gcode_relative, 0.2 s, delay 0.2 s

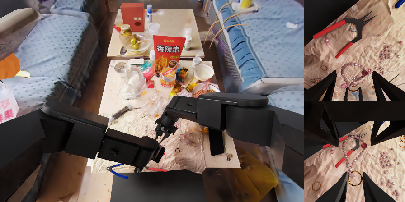R 389 -3 93, -59 40 -71, 56 83 1, 25. L 334 33 103, 9 -6 -99, 53 85 0, 61. Base. Camera 216 27 771, 50 1 -87, 0 -100 -1

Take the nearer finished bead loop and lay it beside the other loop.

T1 G91 G1 X-11.2 Y-31.5 Z-8.1 A-2.1 B0.3 C-4.8 S19.9
T2 G91 G1 X-1.0 Y12.9 Z2.7 A0.3 B1.0 C3.3 S61.8
